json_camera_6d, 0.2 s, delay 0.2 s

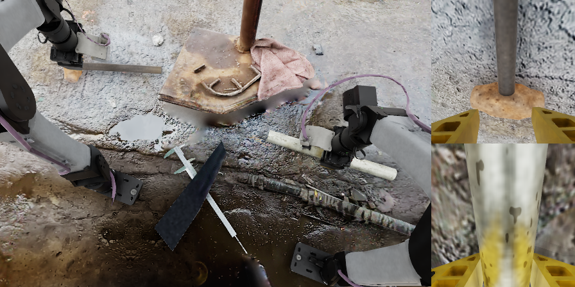R 309 29 706, 1 28 96, 32 -91 27, 34. L -383 -247 718, -16 7 98, -5 100 -8, 42. Camera 708, -1 -28 -96
{"right": {"position": [0.309, 0.029, 0.706], "rotation": [-0.948, -0.304, 0.097, 0.320, -0.909, 0.267], "gripper": 0.034}, "left": {"position": [-0.383, -0.247, 0.718], "rotation": [0.986, 0.062, 0.158, -0.050, 0.996, -0.076], "gripper": 0.042}}

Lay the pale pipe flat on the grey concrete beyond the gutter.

{"right": {"position": [0.309, 0.030, 0.706], "rotation": [-0.948, -0.303, 0.096, 0.318, -0.909, 0.268], "gripper": 0.064}, "left": {"position": [-0.384, -0.247, 0.718], "rotation": [0.985, 0.060, 0.159, -0.049, 0.996, -0.076], "gripper": 0.043}}
